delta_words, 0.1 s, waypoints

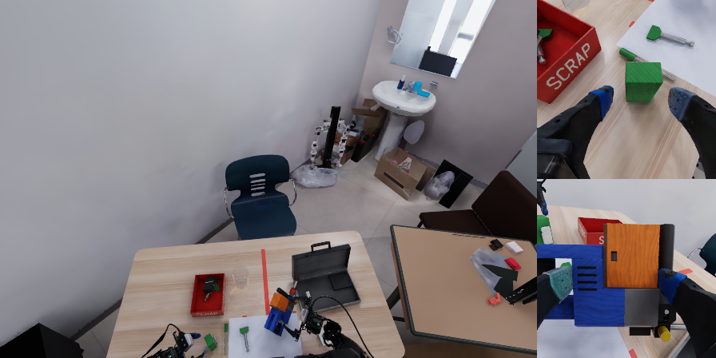R 54 1131 382, -91 5 42, 40 -20 89, 83. L -267 1181 275, 70 51 50, 58 0 -81, 58. Camera 1256, -1 71 70, 100 1 0

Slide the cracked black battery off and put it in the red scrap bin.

R near 1 tipaway 0 close 18 L right 3 down 8 away 4 tipaway 0 open 2
